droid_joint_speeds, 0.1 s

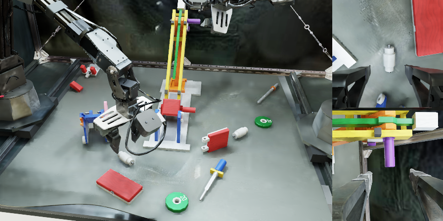R joints -15 -11 25 -58 38 5, 230 -79 277, 68 52 -52, 62 -1 79, 41. L joints -21 19 13 2 59 14, -136 96 58, 0 1 -100, -79 61 0, 53. Camera -745 -87 587, 82 11 -56, 13 -99 0

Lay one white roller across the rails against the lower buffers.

[0.00, 0.00, 0.00, 0.00, 0.00, 0.00, 0.38, 0.00, 0.04, 0.03, 0.00, -0.07, -0.01, 0.19]
